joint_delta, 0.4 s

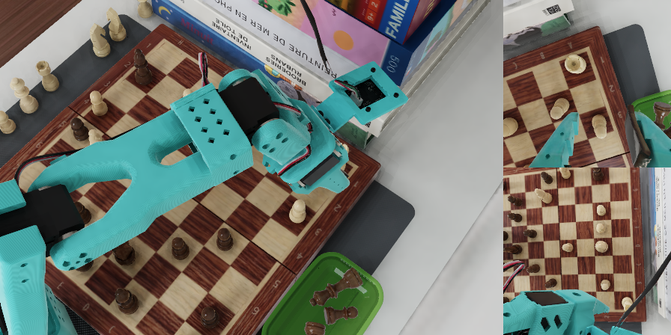R joints 19 19 -21 66 -84, 274 -110 95, 44 -15 -88, -29 -96 1, 21. Camera 51 -206 555, 35 29 -89, 64 -77 1

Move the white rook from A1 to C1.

R485500493489484499
